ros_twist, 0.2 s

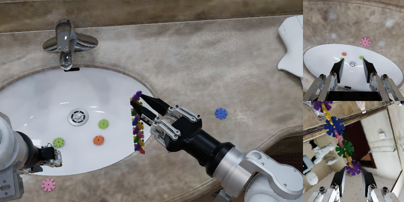R 503 -48 277, 70 71 0, -66 65 38, 31. L 468 157 92, 23 -14 -96, -11 98 -17, 44. Camera 82 -33 963, 52 -4 -85, -8 -100 0

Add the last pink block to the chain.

right_twist: {linear: {x: 0.000, y: 0.000, z: 0.000}, angular: {x: 0.00, y: 0.00, z: 0.00}}
right_gripper: {position: 0.018}
left_twist: {linear: {x: 0.002, y: 0.022, z: -0.057}, angular: {x: 0.16, y: 0.24, z: 0.06}}
left_gripper: {position: 0.044}
